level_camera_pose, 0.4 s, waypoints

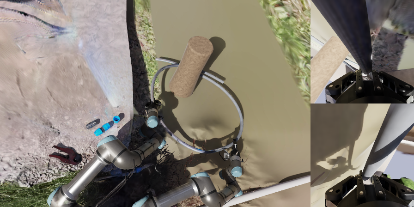R 957 1694 640, 25 30 92, -29 -88 37, 28. L 232 1567 910, 7 49 87, -92 37 -14, 28. Camera 1835, 14 86 49, 99 -16 0
R739923410525530592471412537028 L558892477507549587408537486028

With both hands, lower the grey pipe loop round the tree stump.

R739931410524532592472412538000 L558899478506550586408537485000
